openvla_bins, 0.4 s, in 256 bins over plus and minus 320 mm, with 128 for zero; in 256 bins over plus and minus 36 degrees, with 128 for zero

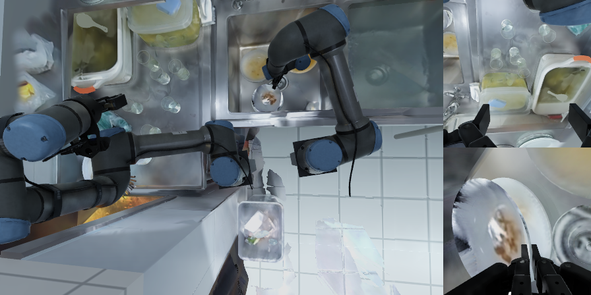R 309 -355 1487, -16 59 79, 51 -64 57, 6. L -321 -131 706, -2 -38 92, -98 17 5, 88. Camera 1575, -20 -5 -98

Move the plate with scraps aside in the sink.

127 128 124 128 128 128 0 128 128 128 128 128 128 255
